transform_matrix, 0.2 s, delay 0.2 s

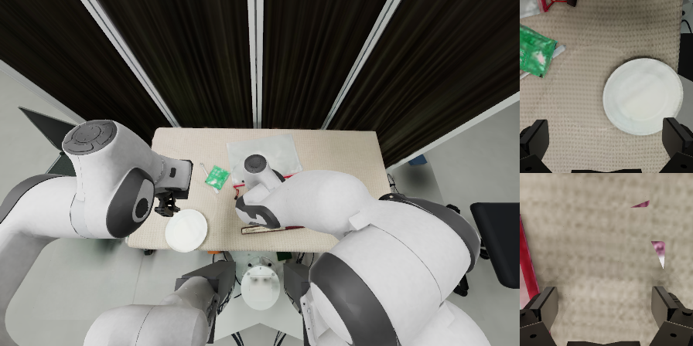R 422 29 17, -1 0 -100, -100 -8 1, 69. L 333 257 307, 0 1 -100, -100 -1 0, 85. Camera 197 10 866, 36 1 -93, 3 -100 0
right matrix: 0.076 -0.997 -0.013 0.422 -0.997 -0.076 0.002 0.029 -0.003 0.013 -1.000 0.017; gripper: 0.069
left matrix: 0.009 -1.000 -0.005 0.333 -1.000 -0.009 0.012 0.257 -0.012 0.005 -1.000 0.307; gripper: 0.085

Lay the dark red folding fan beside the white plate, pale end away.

right matrix: 0.139 -0.990 -0.004 0.416 -0.990 -0.139 -0.002 0.027 0.001 0.004 -1.000 0.065
